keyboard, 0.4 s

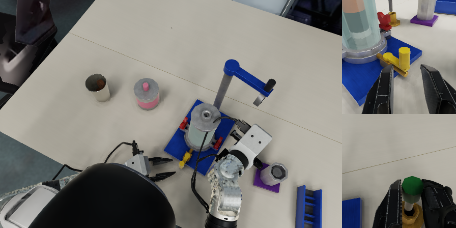R 226 611 211, 65 36 67, 72 0 -69, 19. L -4 644 134, 96 17 21, 21 0 -98, 27. Camera 697, 0 92 40, 100 0 0

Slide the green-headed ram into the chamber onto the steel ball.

R> a25 r37 s4 q14 x6
